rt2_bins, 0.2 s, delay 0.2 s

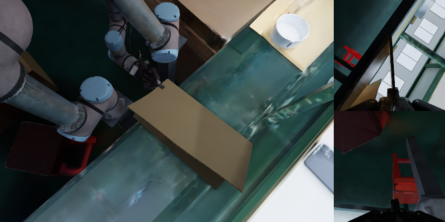R -286 -436 165, 65 0 -76, 0 100 0, 0. L 155 -19 64, 100 -4 0, 2 55 83, 4. Camera 399 -295 938, -17 22 -96, 80 60 0

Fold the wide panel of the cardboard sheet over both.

0 128 128 128 128 128 128 255 128 128 129 122 128 127 197
